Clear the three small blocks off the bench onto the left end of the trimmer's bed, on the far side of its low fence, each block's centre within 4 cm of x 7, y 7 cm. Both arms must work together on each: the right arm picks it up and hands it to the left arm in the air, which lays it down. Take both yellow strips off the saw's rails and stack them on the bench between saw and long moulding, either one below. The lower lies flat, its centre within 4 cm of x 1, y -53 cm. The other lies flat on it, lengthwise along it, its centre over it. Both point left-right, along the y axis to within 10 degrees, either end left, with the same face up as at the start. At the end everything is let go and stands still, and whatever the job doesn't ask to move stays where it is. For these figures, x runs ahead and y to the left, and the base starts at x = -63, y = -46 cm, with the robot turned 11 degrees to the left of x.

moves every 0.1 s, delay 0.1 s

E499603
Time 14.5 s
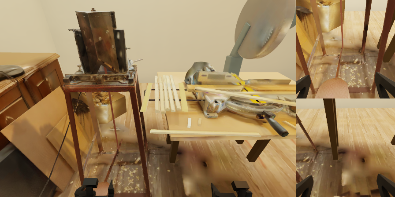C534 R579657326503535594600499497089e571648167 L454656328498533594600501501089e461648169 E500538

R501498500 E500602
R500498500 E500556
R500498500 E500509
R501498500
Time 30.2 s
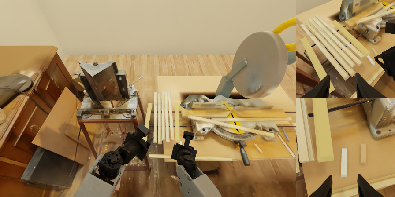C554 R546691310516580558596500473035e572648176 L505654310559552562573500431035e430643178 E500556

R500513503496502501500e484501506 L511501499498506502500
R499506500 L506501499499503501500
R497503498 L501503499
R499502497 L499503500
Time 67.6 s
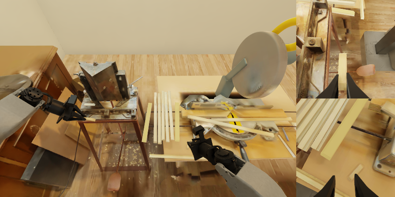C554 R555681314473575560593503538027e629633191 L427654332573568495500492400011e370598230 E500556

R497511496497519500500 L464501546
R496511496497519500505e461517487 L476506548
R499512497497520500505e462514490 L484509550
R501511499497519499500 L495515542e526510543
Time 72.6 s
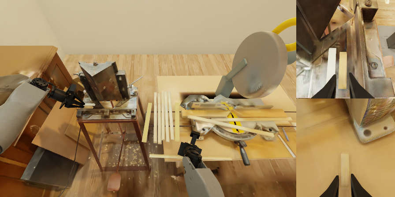C554 R558705315519583553594501465014e565649180 L416669358573568496501493400018e386606256 E500556

R501500499499500499490
R501500500499500500490
R500500500500500500490
hold
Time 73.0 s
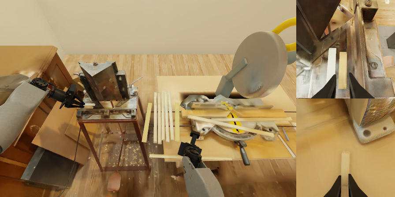C554 R558705315520583552594500465010e565649180 L416669358573568496501493400018e386606256 E500556

hold
hold
hold
R500494500 L498494501
R500488500 L496490502
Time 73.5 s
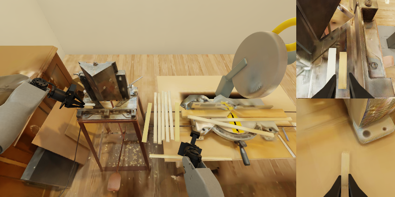C554 R558705315520583552593500464010e565649180 L416669358573568496501493400018e385606255 E500556

R499477501500498500490 L494481498
R498469502501497501490 L492473496
R497467502502493501490 L492470484501500499505
R496468500503489501490 L493473473500500500505
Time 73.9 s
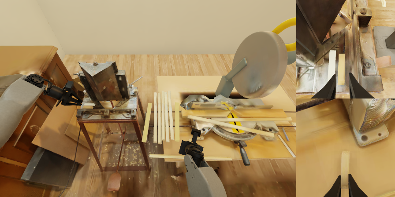C554 R558698315518583552595499468010e567649180 L414661357573568496501494400019e382603253 E500556

R497474499503484500490 L504484458499500500511e467473461
R497478499503481500490 L514492452498500501509e468471458
R498480499503480500490 L529495449498501500510e474474460
R499480500503480499490 L537497452499501500506
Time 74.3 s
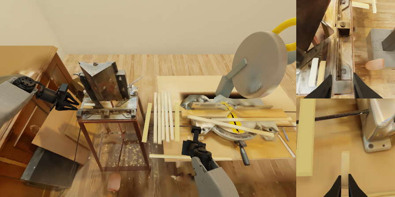C554 R555690314504582557600502490010e581648179 L418654344573568497502494400031e371595240 E500556

R497479500503480499490e574486517 L543500460
R495478501504479500490e579482524 L549501466
R495475503504477500490e584476531 L555500476
R495473502505474500490e588469536 L557500481
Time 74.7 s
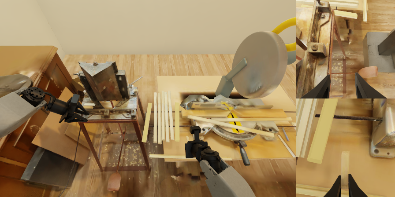C554 R554686313491581558599502513010e602645183 L435653330572569497502494400034e366589231 E500556

R494472502505471500490e592462543 L559501487
R494471501505469500490e593455548 L562502489e516528506
R494470500504468500490e592448553 L563502490e519532507
R494469499505466500490e590442557 L565501489
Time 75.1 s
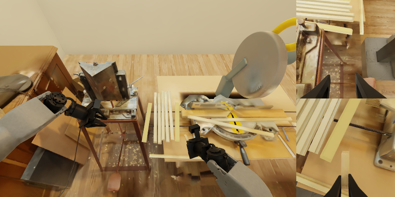C554 R552681314478579557594502534010e622638191 L457654326572569497502494400034e370596232 E500556

R494470499505465501490e585438558 L563501487
R495471498505463502490e579435558 L561500488501500499500
R496473497504463503490e570435555 L562498490503500499500
R498474498505463503490e561438552 L563497489503501498500
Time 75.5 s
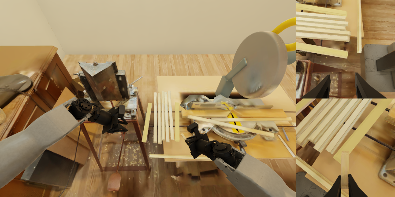C554 R548676313461576552582503557010e639627203 L481657321572569498503494400034e378608235 E500556

R500476499505464504490e550443547 L563497488
R501478500505465504490e538452541 L563497488502500498500e535534508
R503481502505469503490e526463534 L562497489502499498500e537534507
R501482504505473503490e516474528 L564497487502499498500
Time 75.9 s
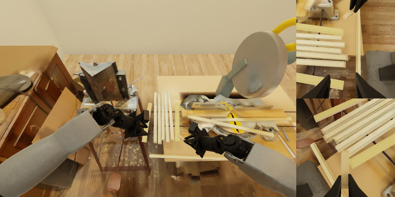C554 R545670311439571535554505584010e653613215 L504657317572569501504498400034e389619239 E500556

R498483504504478503490 L557500485
R494485503503481504490 L550497489501501498500
R492487501503481504490 L534495496
R493487501503481504490 L523495499
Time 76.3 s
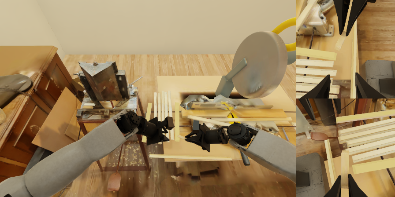C554 R545666311429568518527503596010e656607224 L524659311573568501504498400034e401629241 E500556

R493487502503483504490 L510498500
R492487502503485504490 L504499501
R493491500502489503490
R493493500502493502490
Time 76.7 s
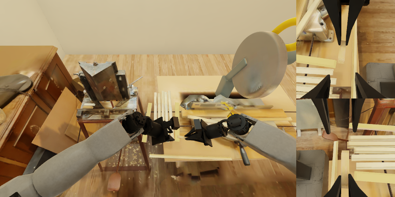C554 R544663311423564501503501600010e656607230 L529658311574568502504499400034e405631242 E500556

R495495499501496501490
R495496497
R496497497
R496497497
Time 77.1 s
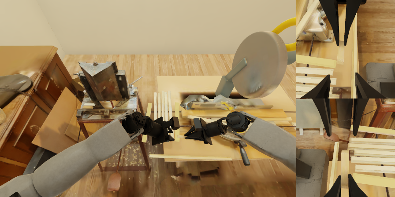C554 R543662312423564498497500600010e655607232 L529657311574568502503499400034e405631242 E500556

R496497497
R496497497
R496497498
R497497499
R499498499
hold
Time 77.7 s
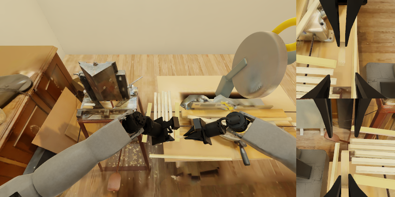C554 R543662312423563498497500600010e655607232 L529658311573568502504499400034e405631243 E500556

hold
L503500500
L506502500500500501500
L510504501500501501500
L513503502
L511501503
L509500501501501500500
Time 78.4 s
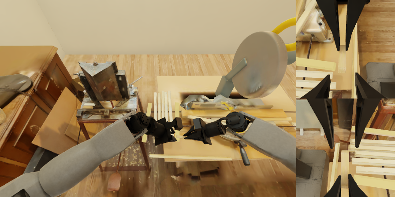C554 R543662312422563497497500600010e655607232 L533660311573569501503499400034e408632244 E500556

L508501500
L508501501
L507501501
L507500501
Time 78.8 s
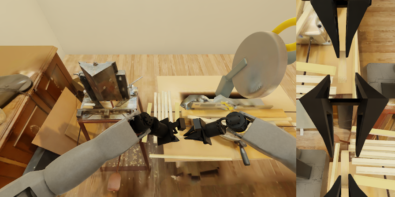C554 R543662312422563497497500600010e655607232 L535661311573569501502499400034e410633245 E500556

L507500500
L505499501500500500465
L502499500500500500465
L500498501500500500481
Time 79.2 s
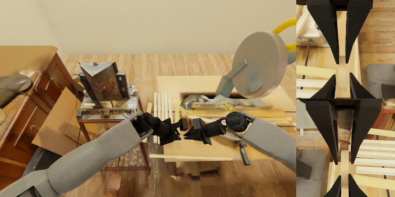C554 R543662312422563497497500600010e655607232 L538661311573569501502500400015e412634246 E500556

L500498500500500500490
L500498500500500500490
L500499501500500500490
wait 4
R500499500500500500518
R500499500500500500518
R500499500500500500515
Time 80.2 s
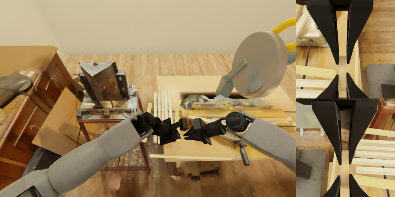C554 R543662312422563497497500600019e655607232 L538661312573569501502499400010e412634246 E500556

hold
hold
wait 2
R503500501 L496498499
R507501501 L492496500
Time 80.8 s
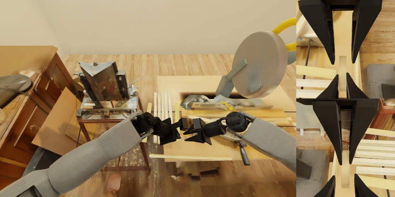C554 R543662312422563497497500600026e655607232 L538661312573569501502499400010e411634246 E500556

R511503501499503500500 L481495501
R514506502499505499500 L470494502
R514509503498510498500 L456494505
R510509504497514498500 L448496505
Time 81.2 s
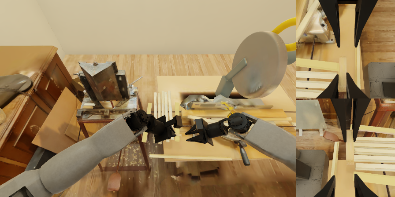C554 R546663312422563501501500600026e656606230 L530659314573568501502500400010e406630245 E500556

R505509503496517498500 L442497506
R499508502496518499500 L440497508
R497508501495518499500 L440497507
R497509501495518499500 L440497507
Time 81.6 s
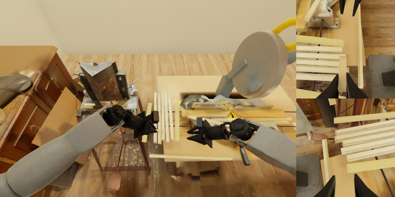C554 R548667315427566517526504596026e656607225 L508656317573568501501500400010e392621240 E500556

R495508502496518499500 L440498507
R494508501496519499500 L438499508
R493508501495519499505e484522481 L439499509
R493508500495518500505e481525481 L439499509e478475484
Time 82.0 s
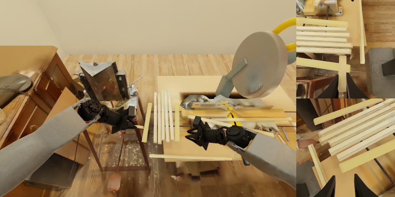C554 R548670318436569534552507585027e653612220 L485654321573568501501501400010e380610235 E500556

R492509500495518500500 L439499508500499501490e480475483
R493510499495518500500 L440501505501499501490
R493508501496519500500 L440503502
R493508501495519500500 L439503504501500501490
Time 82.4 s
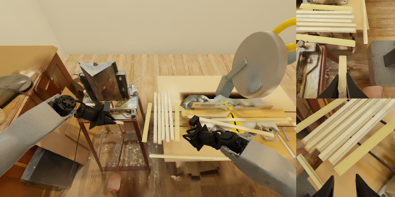C554 R547673321449572547574509567030e645622213 L462653325573568502501502400010e372600230 E500556

R491508499495518500500e472524487 L439501509503500500490
R490508500495518500500e472522490 L440501509
R493507502496518500500 L444502514501499501490
R495506505497519500500 L448501521
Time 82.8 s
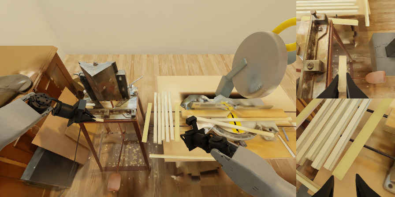C554 R546677322464576555589511544030e634632208 L438653329573568504500506400010e367592227 E500556

R491508501496519501500 L453500532e510514514
R489509500495518501500e463520494 L460498541e517523524
R492509501495519501500e466517496 L473500547
R497503503498511501500 L489501530
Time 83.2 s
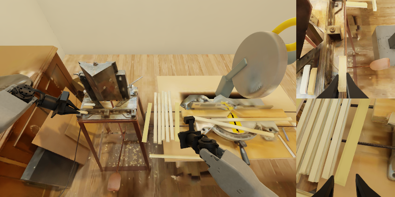C554 R544680322480579558598511518030e618642203 L419654341572569504501505400010e370596233 E500556

R500501506500512501500 L490501535
R500504502499514501500 L493507540
R497506500498515502500 L491513552
R493505497498510503500 L505513546
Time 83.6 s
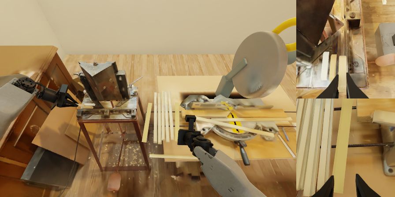C554 R545681325492579561599511498030e609646202 L413658354572570504502505400010e378603244 E500556

R496504497499507502500 L512516537
R502501500500504501500 L511516522
R504501500e486502492 L508515511
R503501500e485502492 L503511504
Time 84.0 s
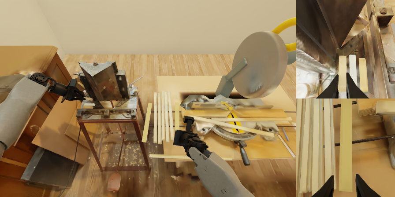C554 R543682325495579561599514491030e602648199 L418665367573568505501506400010e388608257 E500556

R498502497 L500509501
R495502496 L502505500
R502500500 L501503500
R503499501 L500502499e496495500
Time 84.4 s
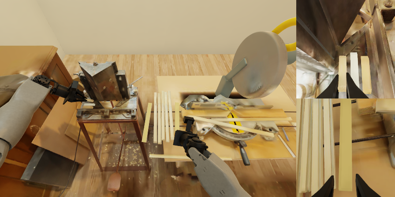C554 R543682324494580560598514490030e599649197 L417668367573568505501506400010e390609258 E500556

R502499501e492501496 L500502499e496495500
Re492501496 L499498500501500500514
L497495502501500499506
L498496501
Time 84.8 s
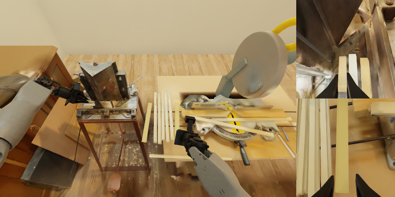C554 R544682325495579560598514489030e597649197 L419670366573568504501506400015e390609259 E500556

L499497501
L500498500
L500498500
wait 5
R500499504499500500500 L498494500
R500498507 L497490500
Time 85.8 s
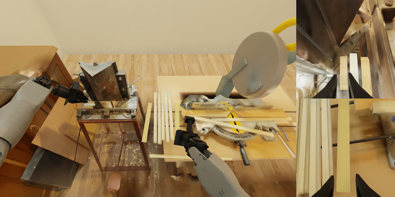C554 R544682324495580560599514490030e597649197 L418669366573568505501506400016e389608259 E500556

R500496517498500500500 L493482496
R501493526 L491475493
R502490535499500501500 L488473480
R501490537498500501500e481504533 L486477468
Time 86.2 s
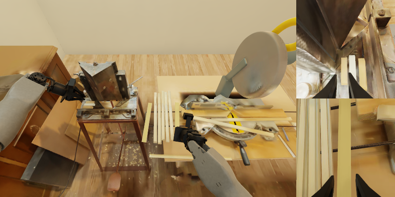C554 R543683328495582557599513490030e594650201 L417663366574567505501507400016e387606257 E500556

R501493536498501500500e482503533 L490487453499500502508
R498495533498501500500 L495493450499500502508
R497497519 L500498462498501501505e477481467
R500500515 L510500462498500501509e480480470
